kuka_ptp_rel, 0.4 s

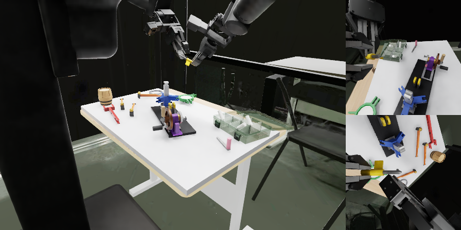R joints 103 -137 -78 -95 -13 -10 34, 422 -7 239, 0 70 -71, 71 50 50, 12. L joints 86 133 65 -97 -25 -35 -16, 398 45 268, 1 -68 -73, 3 73 -68, 31. Camera -279 -695 402, 59 71 -40, 77 -64 0

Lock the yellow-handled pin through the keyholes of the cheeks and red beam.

R: GRIP(0.0)
L: PTP_REL {A1 0.25, A2 4.91, A3 -0.71, A4 0.11, A5 -2.85, A6 2.85, A7 -3.43}
L: GRIP(27.9)
